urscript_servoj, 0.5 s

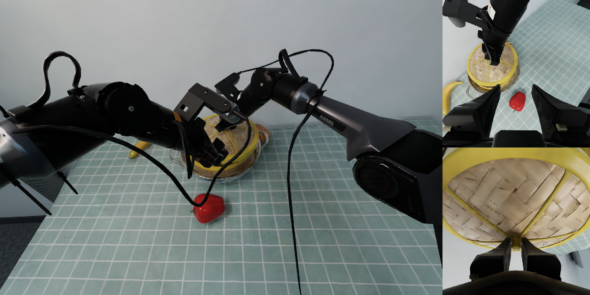R joints 30 131 -123 15 51 -26, 492 43 167, 38 48 -79, -78 63 1, 13. L joints -32 82 -71 -15 46 24, 321 64 250, 45 -43 -78, -74 -67 -6, 59. Camera 28 27 548, 69 5 -72, -1 -100 -7
servoj([0.5192, 2.2882, -2.1523, 0.2642, 0.8947, -0.4499]) # right
rq_move(221) # right
servoj([-0.5560, 1.4385, -1.2471, -0.2562, 0.7953, 0.4272]) # left
rq_move(104) # left

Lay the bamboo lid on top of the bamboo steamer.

servoj([0.5474, 2.3365, -2.2255, 0.2337, 0.8923, -0.3978]) # right
rq_move(255) # right
rq_move(101) # left
